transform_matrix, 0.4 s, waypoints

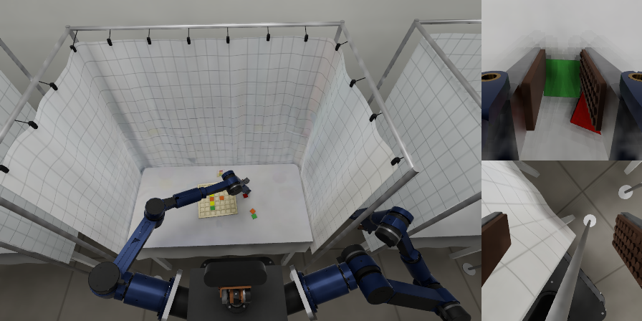R 234 -501 303, 28 1 -96, -64 -74 -20, 63. L 550 -69 18, 24 -30 -92, -78 -62 0, 22. Camera -118 -6 1337, 55 -2 -83, -4 -100 0
right matrix: 0.713 -0.641 0.284 0.234 -0.671 -0.742 0.009 -0.501 0.205 -0.198 -0.959 0.303; gripper: 0.063
left matrix: 0.577 -0.781 0.237 0.550 -0.722 -0.624 -0.299 -0.069 0.381 0.001 -0.924 0.018; gripper: 0.022

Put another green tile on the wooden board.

right matrix: 0.713 -0.641 0.285 0.234 -0.671 -0.741 0.010 -0.501 0.205 -0.198 -0.959 0.303
left matrix: 0.580 -0.779 0.237 0.550 -0.720 -0.627 -0.298 -0.069 0.380 0.002 -0.925 0.027; gripper: 0.014
